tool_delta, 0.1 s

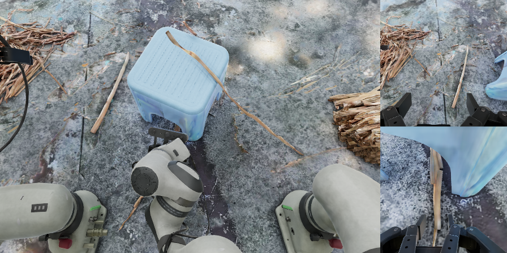R -69 850 220, 12 88 46, 97 -1 -24, 40. L -436 481 347, 0 88 48, 100 0 0, 88. Camera 877, 0 94 34, 100 0 0

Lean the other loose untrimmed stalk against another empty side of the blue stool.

R499498507501500500496
